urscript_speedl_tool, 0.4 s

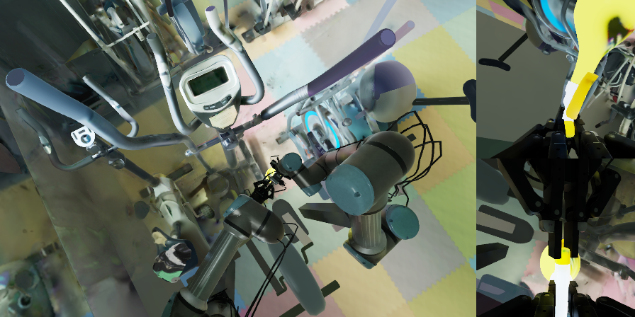R 215 1230 161, 0 100 0, -77 0 64, 16. L 180 1228 120, 65 1 76, -71 36 60, 14. Camera 2074, 0 98 19, 100 0 0

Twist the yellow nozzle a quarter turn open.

speedl(in_tool([0.000, 0.000, 0.000, 0.00, 0.00, 0.00]), a=5) # right
rq_move(255) # right
speedl(in_tool([0.000, 0.002, 0.000, 0.00, 0.00, -1.76]), a=5) # left
rq_move(255) # left
